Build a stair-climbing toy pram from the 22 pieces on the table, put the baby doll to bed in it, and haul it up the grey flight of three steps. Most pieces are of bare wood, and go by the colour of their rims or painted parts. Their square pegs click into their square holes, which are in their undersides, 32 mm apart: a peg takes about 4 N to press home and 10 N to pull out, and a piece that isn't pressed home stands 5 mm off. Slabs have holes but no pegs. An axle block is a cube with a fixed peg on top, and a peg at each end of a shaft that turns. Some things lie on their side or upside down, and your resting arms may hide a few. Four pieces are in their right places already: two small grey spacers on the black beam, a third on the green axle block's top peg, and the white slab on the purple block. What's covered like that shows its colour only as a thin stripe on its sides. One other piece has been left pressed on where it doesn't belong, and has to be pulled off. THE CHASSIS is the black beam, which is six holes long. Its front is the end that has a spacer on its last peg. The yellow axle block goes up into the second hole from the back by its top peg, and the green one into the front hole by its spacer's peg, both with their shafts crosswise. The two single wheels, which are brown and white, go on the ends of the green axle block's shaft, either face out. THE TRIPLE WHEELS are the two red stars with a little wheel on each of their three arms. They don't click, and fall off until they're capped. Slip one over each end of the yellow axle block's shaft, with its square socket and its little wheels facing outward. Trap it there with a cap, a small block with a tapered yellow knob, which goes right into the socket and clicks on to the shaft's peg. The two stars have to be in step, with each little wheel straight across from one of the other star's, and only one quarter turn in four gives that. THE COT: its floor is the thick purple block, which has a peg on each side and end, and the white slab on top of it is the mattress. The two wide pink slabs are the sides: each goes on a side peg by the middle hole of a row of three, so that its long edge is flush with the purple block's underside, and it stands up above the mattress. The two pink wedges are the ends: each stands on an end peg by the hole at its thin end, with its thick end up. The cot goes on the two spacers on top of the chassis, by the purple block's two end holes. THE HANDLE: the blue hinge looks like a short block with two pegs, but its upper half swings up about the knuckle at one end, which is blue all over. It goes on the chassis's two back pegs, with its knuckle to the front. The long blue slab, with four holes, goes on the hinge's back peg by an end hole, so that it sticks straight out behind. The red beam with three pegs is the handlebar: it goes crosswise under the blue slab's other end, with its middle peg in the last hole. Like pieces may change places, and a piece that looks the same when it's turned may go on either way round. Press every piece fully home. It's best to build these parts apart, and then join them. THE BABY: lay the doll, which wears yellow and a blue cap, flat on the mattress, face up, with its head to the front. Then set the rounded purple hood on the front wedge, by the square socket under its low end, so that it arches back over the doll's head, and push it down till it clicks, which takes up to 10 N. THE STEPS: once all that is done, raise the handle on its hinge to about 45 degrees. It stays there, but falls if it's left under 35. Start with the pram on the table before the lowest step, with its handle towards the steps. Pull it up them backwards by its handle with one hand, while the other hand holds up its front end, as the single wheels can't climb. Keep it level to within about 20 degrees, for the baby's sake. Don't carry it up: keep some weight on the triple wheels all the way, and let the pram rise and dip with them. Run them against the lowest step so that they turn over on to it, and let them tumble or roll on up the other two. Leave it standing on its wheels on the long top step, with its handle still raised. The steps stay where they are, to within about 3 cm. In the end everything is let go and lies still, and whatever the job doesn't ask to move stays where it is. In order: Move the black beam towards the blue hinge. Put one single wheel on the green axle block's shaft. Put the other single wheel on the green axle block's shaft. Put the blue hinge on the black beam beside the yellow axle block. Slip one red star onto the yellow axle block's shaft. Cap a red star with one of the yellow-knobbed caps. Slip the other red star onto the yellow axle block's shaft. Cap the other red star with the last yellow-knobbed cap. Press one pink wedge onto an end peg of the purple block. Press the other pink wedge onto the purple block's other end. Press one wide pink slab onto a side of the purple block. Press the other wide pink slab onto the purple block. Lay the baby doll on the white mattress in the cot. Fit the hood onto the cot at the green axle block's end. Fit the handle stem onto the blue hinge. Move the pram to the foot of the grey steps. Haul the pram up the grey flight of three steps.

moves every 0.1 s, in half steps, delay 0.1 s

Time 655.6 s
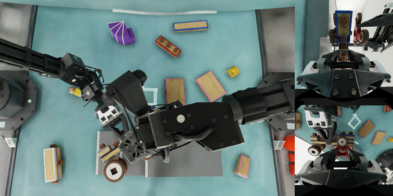C578 R505626253498600501578501563039 L490634245558500419500400500031

R500506500 L497502497
R500506500 L497502497
hold
L497502497
R499502497498500499490
